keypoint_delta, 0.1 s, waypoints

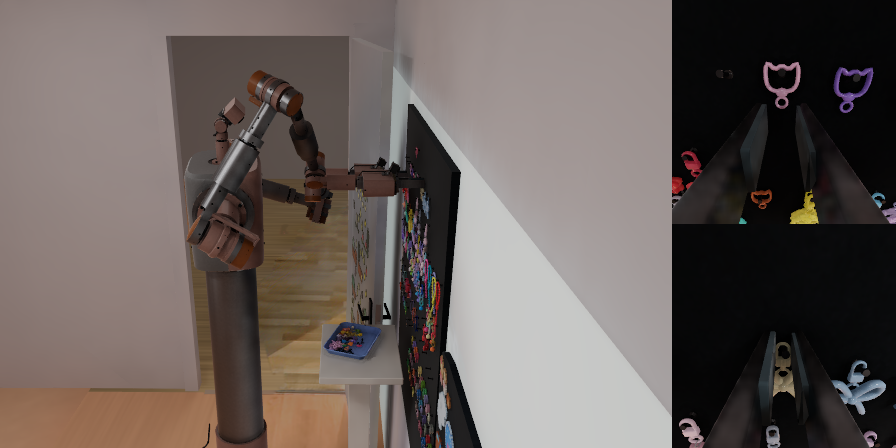R 231 469 1615, 100 0 -1, -1 0 -100, 10. L 216 523 1889, 100 1 -1, -1 -1 -100, 19. Camera 2194, 0 34 94, 100 0 0

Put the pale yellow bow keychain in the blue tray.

R500497500500502493500502507 L499499499501500507500500498
